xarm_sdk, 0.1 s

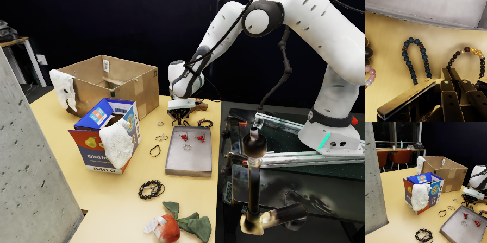R 619 -174 17, -3 0 -100, 95 33 -3, 6. Camera 404 752 683, 17 -80 -57, -98 -21 0
arm.set_servo_cartesian([619.1, -174.1, 17.5, -178.4, -0.8, 109.0])
arm.set_gripper_position(59)

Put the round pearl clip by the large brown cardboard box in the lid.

arm.set_servo_cartesian([625.5, -175.1, 21.6, -179.8, -0.4, 110.0])
arm.set_gripper_position(200)
